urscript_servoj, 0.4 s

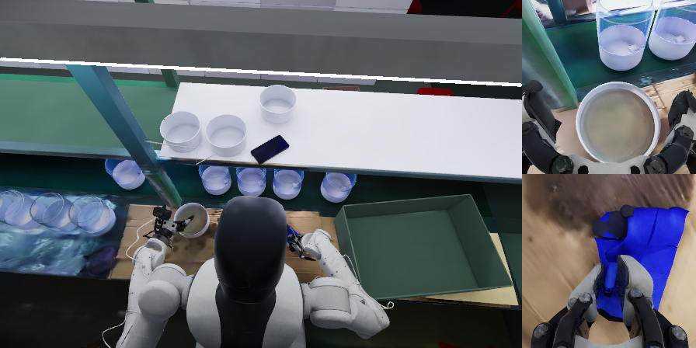R joints -91 -47 68 -116 -58 -26 60, 306 -162 27, 24 42 -87, 87 -50 0, 13. L joints 127 -70 -115 -125 58 -22 -11, 359 345 214, 94 -25 -25, -25 -97 1, 120. Camera -93 -46 1404, 49 3 -87, 7 -100 0
servoj([-1.5801, -0.8163, 1.1808, -2.0310, -1.0040, -0.4508, 1.0466]) # right
rq_move(227) # right
servoj([2.2126, -1.2211, -2.0008, -2.1848, 1.0183, -0.3841, -0.1848]) # left
rq_move(0) # left

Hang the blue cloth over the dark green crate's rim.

servoj([-1.5799, -0.8056, 1.2001, -2.0545, -0.9788, -0.4408, 1.0803]) # right
rq_move(255) # right
